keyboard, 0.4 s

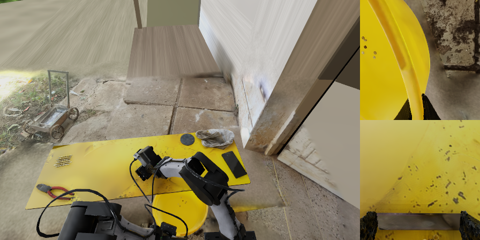R -183 847 434, -50 77 40, 62 -1 79, 77. L -39 902 152, 19 90 40, -28 44 -85, 8. Camera 868, 0 74 67, 100 0 0

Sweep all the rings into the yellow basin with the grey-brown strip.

R> d34 r1 s27 x40 L> x8
